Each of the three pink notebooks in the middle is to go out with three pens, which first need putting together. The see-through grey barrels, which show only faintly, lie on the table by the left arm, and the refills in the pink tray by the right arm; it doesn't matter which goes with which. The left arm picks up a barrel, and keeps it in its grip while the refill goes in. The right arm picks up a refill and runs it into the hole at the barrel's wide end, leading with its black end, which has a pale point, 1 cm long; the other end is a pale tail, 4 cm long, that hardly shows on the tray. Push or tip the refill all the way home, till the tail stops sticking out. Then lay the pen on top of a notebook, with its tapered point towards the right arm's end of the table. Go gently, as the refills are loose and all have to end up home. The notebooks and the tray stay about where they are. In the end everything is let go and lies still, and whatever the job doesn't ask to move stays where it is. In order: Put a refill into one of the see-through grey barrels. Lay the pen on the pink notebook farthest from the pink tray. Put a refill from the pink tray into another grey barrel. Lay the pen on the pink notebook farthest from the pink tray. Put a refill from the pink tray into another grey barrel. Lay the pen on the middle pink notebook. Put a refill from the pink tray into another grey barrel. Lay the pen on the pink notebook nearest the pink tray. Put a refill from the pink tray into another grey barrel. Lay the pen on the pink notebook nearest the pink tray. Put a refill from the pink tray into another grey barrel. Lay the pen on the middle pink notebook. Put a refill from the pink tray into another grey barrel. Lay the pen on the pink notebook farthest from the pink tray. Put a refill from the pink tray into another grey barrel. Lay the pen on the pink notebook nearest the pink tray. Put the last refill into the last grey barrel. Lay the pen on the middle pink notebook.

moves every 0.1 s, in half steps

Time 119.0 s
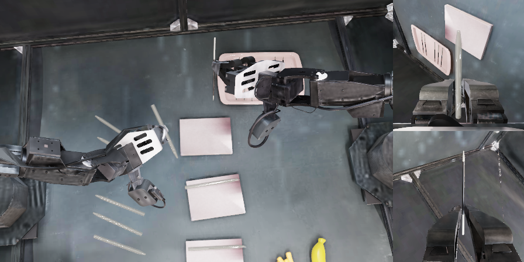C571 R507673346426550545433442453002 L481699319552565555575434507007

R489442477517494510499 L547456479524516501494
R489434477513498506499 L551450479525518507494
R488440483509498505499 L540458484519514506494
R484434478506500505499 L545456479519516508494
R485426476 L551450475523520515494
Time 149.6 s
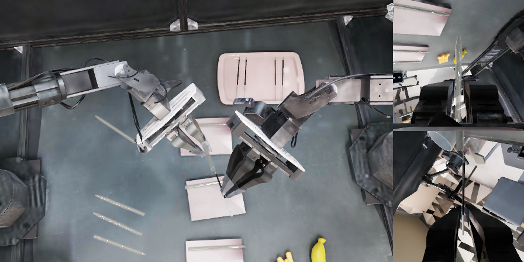C571 R509658276435544439574554460002 L504683301566560455427538444007

R496494498
R496494498
R498494498
R498494498
R498496498
R500496498
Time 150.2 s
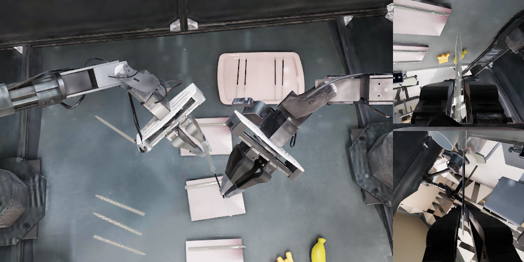C571 R508658276434544439574555460002 L504683301566560455427538444007

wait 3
R500500500
R502504502
R499504506
R501508506
R501508506
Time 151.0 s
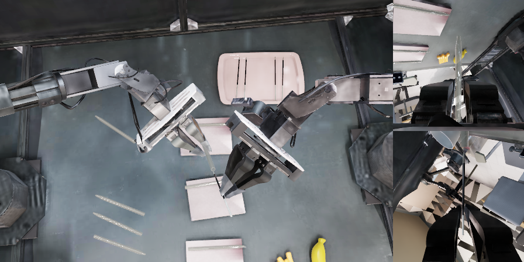C571 R508657276434543438573556461002 L504683301566560455427538444007

R499510506
R501510508
R501510508
R501510506
R501510506
R502510504
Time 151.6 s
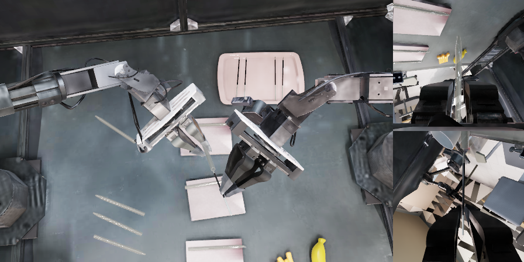C571 R508657276434543438573556461002 L504683301566560455427538444007

R500510504
R500506502
R500504500
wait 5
R500500502
R500502504
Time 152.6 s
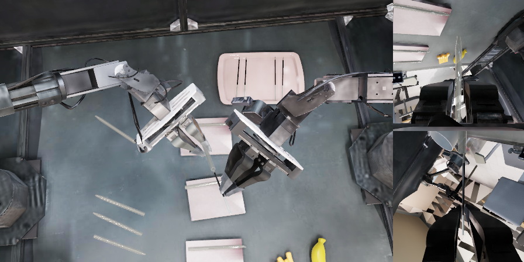C571 R508658277434544438574555461002 L504683301566560455427538444007

R497502506
R497504506
R499506506
R500506504
R500506504
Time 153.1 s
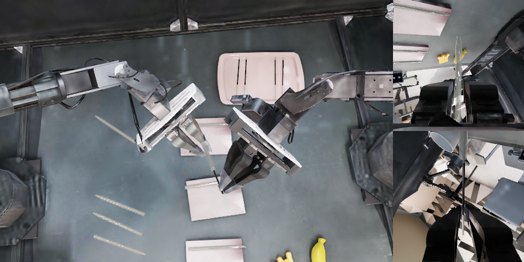C571 R508659278434544439574555461002 L504683301566560455427538444007

R498506504
R498506504
R500504504
R500502504
hold
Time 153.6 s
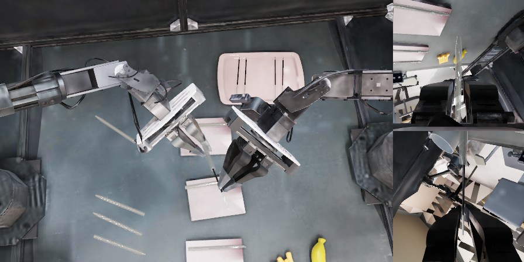C571 R507660279434544439574555461002 L504683301566560455427538444007

hold
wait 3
R500504502
R499506506
R497514512
R496520520
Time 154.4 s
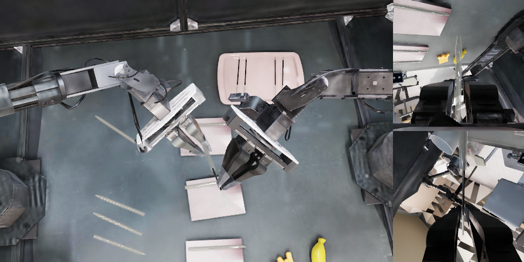C571 R507662280435544438574555461002 L504683301566560455427538444007

R495524524
R493524525
R493524523
R496522522
R496516516
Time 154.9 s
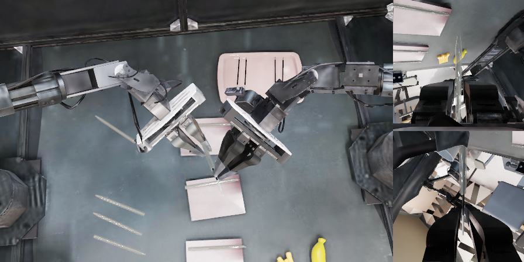C571 R506667286434544439574555461002 L504683301566560455427538444007

R499512512
R499506506500500500514
R500504502500500498508
hold
hold
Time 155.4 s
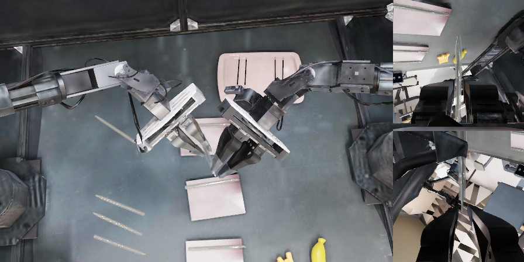C571 R506669287435544439574555461010 L504683301566560455427538444007

hold
hold
hold
R504492504
R509490509
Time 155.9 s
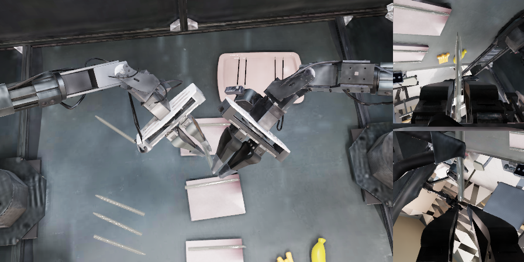C571 R506669287435545439574554461010 L504683301566560455427538444007

R515484514
R518480516
R519482514
R517486512
R517490510
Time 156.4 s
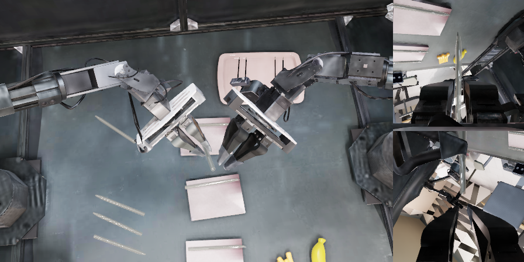C571 R509666290435545439574554461010 L504683301566560455427538444007

R517490510
R517490510
R513492508
R510494503
R506496501
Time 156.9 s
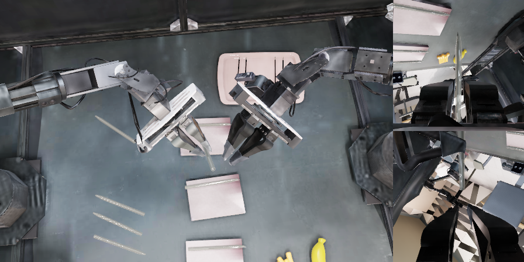C571 R511665292435545439574554461010 L504683301566560455427538444007

R506498499
R504498498
R504496500
hold
hold
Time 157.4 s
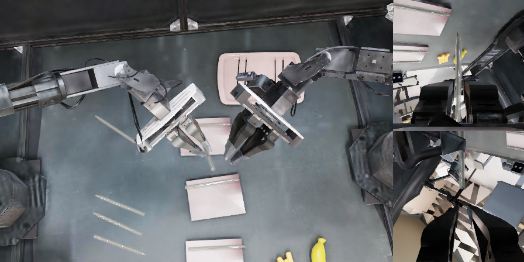C571 R511665292435544439574555461010 L504683301566560455427538444007

hold
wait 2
R501500508504500496500 L500500500504504500494
R502500516509500493500 L500502500510506501494
R505498543518500484500 L500502502522514504494
R505496563527498477500 L500502502532520506494
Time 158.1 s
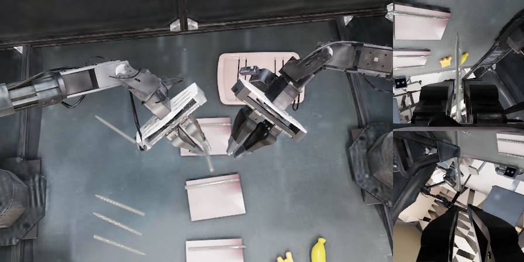C571 R513666296439553442578551464010 L503683302563565457423542451007

R507496579529498477500 L502504504534522506494
R509502585529498477500 L501512506529520507494
R507502585525498479500 L501514508525518507494
R507512583522498480500 L501516510523518507494
R507520583522498480500 L501520510523518509494
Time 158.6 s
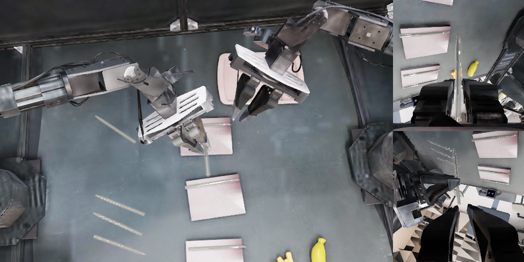C571 R516668313451573453587542474010 L503685303554576463416546471007

R509524585522498480500 L503522510525520507494
R503516561515500488500 L503516506518516504494
R504524557513500489500 L503518508517516506494
R503534561515498488500 L501522510519516506494
R504540571518498484500 L501526510521520506494
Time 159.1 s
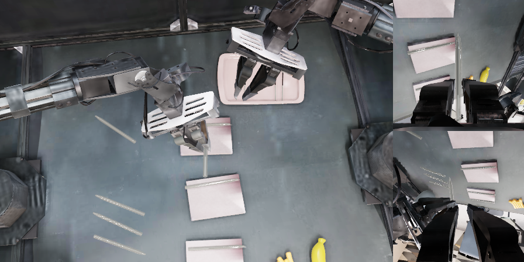C571 R518674327461584461592533479010 L503688304546583468411544487007

R502528555515498490500 L501520508515516506494
R502532553515498490500 L503520508517516506494
R504542557515496490500 L503524510519518508494
R505552565516498486500 L503526510521522508494
R502536551513500491500 L501520508515516506494
